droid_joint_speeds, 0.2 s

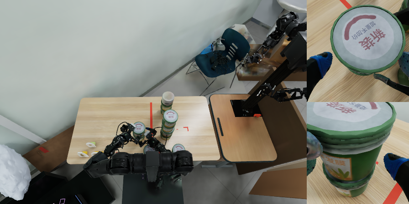R joints 2 13 -48 77 10 0 8, 285 70 130, 70 67 -25, 70 -72 0, 93. L joints 0 -56 32 112 -45 -3 27, 283 110 174, 59 -50 -64, -64 -76 0, 94. Camera -153 18 1322, 51 -3 -86, -3 -100 2

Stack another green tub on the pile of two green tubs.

[-0.01, 0.01, 0.01, 0.00, 0.00, -0.01, 0.02, 0.00, 0.01, -0.03, -0.01, 0.02, -0.01, 0.00, 0.00, 0.00]
